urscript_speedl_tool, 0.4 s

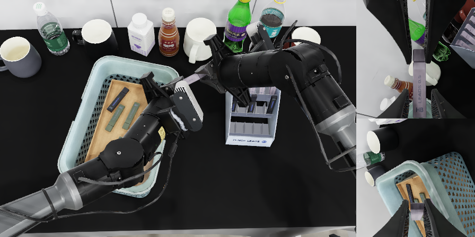R 60 580 354, -53 75 40, 51 66 -56, 13. L 14 598 334, 41 37 83, 49 68 -55, 22. Camera 856, 1 91 41, 100 -1 0

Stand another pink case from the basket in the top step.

speedl(in_tool([0.038, 0.008, -0.021, -0.16, 0.12, -0.27]), a=5) # right
rq_move(235) # right
speedl(in_tool([-0.029, 0.000, -0.039, -0.09, -0.21, -0.27]), a=5) # left
rq_move(159) # left
